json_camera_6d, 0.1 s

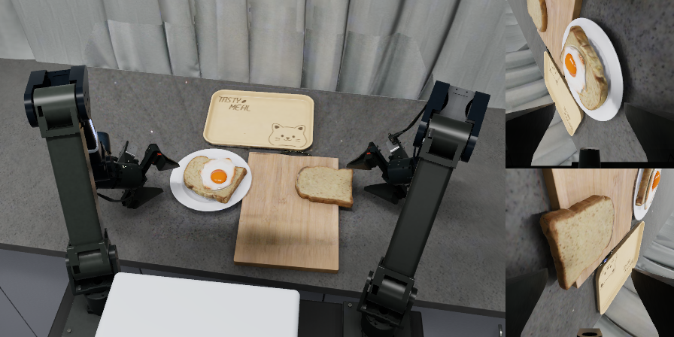R 250 21 1219, -73 12 67, -58 -63 -52, 84. L -201 23 1224, 70 4 71, -53 70 48, 84. Camera 1015, 0 -66 -75
{"right": {"position": [0.250, 0.021, 1.219], "rotation": [-0.367, 0.765, -0.529, -0.577, -0.633, -0.516], "gripper": 0.084}, "left": {"position": [-0.201, 0.023, 1.224], "rotation": [0.480, 0.713, -0.511, -0.531, 0.700, 0.478], "gripper": 0.084}}

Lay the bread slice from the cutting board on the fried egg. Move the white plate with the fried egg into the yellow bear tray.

{"right": {"position": [0.243, 0.031, 1.227], "rotation": [-0.347, 0.734, -0.584, -0.538, -0.666, -0.518], "gripper": 0.084}, "left": {"position": [-0.198, 0.030, 1.231], "rotation": [0.468, 0.684, -0.559, -0.503, 0.727, 0.468], "gripper": 0.084}}
